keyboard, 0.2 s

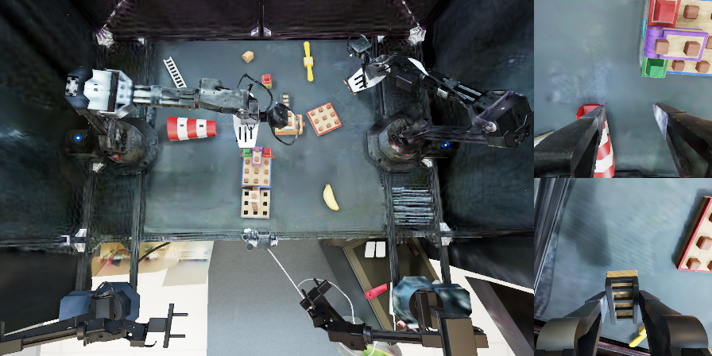R 310 951 506, -17 96 25, -85 -1 -52, 31. L -61 863 303, -2 100 2, 5 2 -100, 39. Camera 1035, 1 98 19, 100 -1 0

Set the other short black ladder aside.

R> a15 r8 w9 q1 x11 L> x1
